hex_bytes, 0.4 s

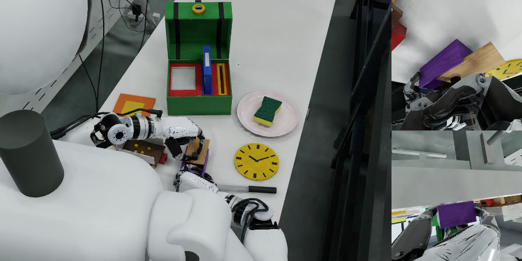R -14 924 602, -11 42 90, -99 -14 -6, 65, tips 10 88 190, 10 178 202, -6 116 148, -24 121 145, -43 126 152. L -4 890 642, 49 77 -41, 78 -18 60, 15, tips 37 109 187, 39 158 195, 43 120 148, 60 122 142, 74 130 132. Camera 938, 0 77 63, 100 0 0

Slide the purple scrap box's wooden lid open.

8018007FD808803808CE98008008008008008008008008008008008008008008008A98D17A7800800800FFF800800800800800800800800800800800800800800800
